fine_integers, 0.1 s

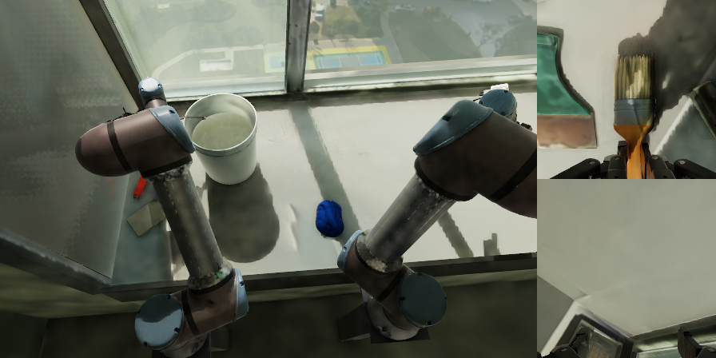R 496 -733 281, 29 -63 -72, 74 63 -25, 87. L 725 432 32, 2 14 -99, -66 75 9, 16. Camera -93 43 1121, 48 -2 -88, -7 -100 -2
49626,-73257,28088,9347,23170,-6861,8675,72525,43226,3242,-10745,28759,1882,1597

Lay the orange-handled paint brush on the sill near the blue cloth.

49615,-73249,28067,9359,23190,-6853,8760,72724,43255,5257,-10740,28697,1885,127
